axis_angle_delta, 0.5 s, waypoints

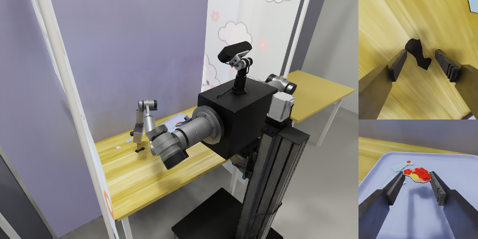R 503 -106 51, 86 21 -47, 23 -97 -1, 38. L 508 222 36, 12 8 -99, 76 -64 4, 43. Camera -445 691 940, 63 -53 -56, -65 -76 0

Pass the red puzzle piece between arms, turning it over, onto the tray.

right position: 0.0 0.1 -0.1; rotation: 0.60 0.80 0.07 0.3; gripper: 2.7
left position: -0.7 0.4 0.0; rotation: 0.46 0.43 0.78 3.8; gripper: 4.2
